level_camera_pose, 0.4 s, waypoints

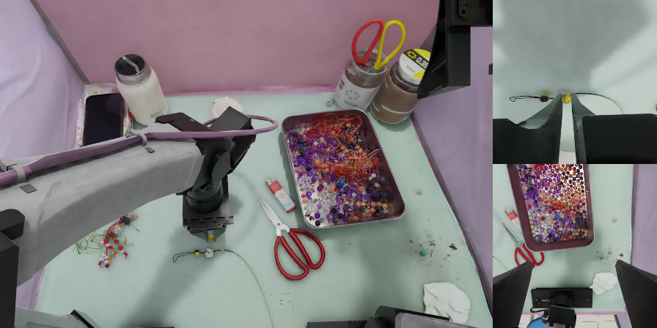R 249 249 229, -2 87 49, 100 0 4, 87. L -57 538 130, -1 100 -2, 100 2 7, 9. Camera 567, 2 89 45, 100 -2 0
R562562307498587549600500504087 L486635282499600498600502507009

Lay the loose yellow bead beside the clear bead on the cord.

L485637282500600499600500507002
